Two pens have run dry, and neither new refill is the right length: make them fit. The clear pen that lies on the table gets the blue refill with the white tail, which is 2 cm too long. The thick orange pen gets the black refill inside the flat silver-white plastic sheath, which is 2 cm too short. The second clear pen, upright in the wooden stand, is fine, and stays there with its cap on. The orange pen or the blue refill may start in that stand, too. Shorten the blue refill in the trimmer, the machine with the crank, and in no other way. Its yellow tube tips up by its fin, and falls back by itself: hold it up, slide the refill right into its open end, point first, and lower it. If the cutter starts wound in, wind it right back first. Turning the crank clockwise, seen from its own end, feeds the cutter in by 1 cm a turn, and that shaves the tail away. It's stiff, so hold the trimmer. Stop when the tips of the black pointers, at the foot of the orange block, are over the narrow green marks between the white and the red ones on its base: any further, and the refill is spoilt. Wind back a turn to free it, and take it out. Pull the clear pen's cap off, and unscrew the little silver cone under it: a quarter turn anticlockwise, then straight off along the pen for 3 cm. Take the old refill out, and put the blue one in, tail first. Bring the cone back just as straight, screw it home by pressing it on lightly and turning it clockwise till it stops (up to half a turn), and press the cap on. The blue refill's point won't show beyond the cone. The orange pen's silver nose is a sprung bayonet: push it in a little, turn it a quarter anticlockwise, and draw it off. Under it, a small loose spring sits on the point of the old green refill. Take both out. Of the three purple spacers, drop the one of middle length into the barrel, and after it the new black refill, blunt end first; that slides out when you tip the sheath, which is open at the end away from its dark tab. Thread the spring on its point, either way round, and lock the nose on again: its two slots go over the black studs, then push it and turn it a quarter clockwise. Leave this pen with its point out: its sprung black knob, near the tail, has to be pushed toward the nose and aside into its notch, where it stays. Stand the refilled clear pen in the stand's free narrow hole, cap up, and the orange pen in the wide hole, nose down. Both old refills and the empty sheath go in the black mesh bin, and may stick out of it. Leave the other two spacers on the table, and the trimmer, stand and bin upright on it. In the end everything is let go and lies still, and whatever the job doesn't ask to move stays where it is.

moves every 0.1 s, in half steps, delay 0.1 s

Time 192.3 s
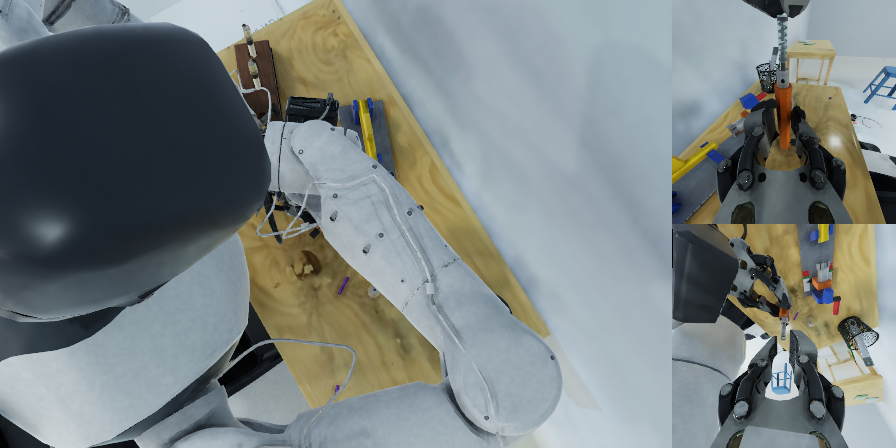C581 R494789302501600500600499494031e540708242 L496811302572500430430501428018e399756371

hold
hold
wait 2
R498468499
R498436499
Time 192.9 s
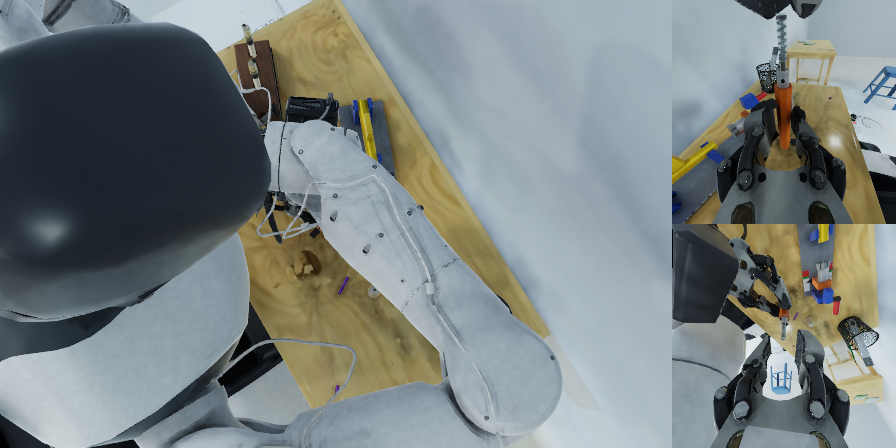C581 R494787302501600499600499494034e541706241 L496811302572500430430501428018e399756371

R517448484503480499500
R533474462503462499500e508442449
R543496446500454500500e510444435
R549502443499452497500
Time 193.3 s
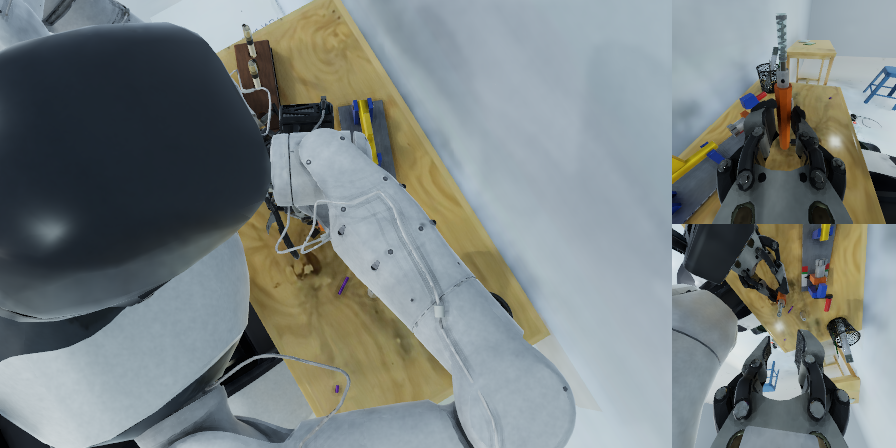C581 R498780296499600500598500519034e542699233 L496811302572500430430501428018e399756371

R549506441499452497500
R544508440500450500500
R542512444500450500500e497476430
R541514445500452500500e492476436
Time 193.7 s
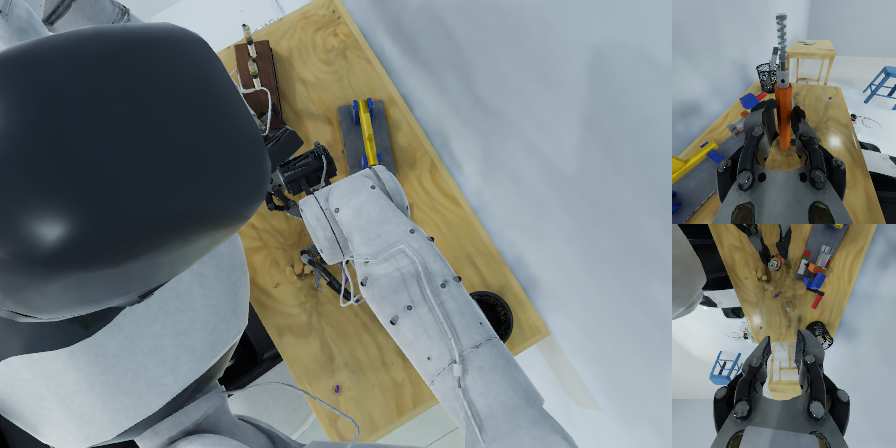C581 R507783284499600501583500555034e543695219 L496811302572500430430501428018e399756371

R538528453498452499500
R530542462498452499500
R518564471498452499500
R511578479499452502500
